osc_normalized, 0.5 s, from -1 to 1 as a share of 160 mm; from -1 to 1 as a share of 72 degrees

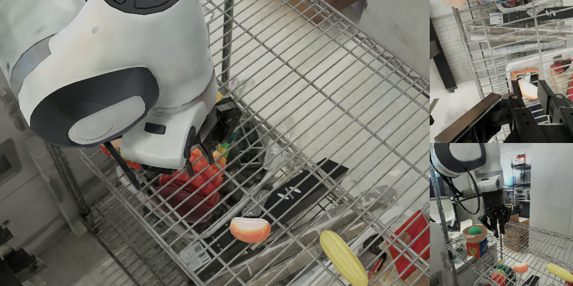R 601 15 159, 12 -1 -99, 98 -18 12, 26. Camera 374 -280 842, 33 38 -86, 75 -66 0

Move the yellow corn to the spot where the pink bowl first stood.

[0.268, -0.693, -0.165, -0.006, -0.031, 0.038, 0.42]
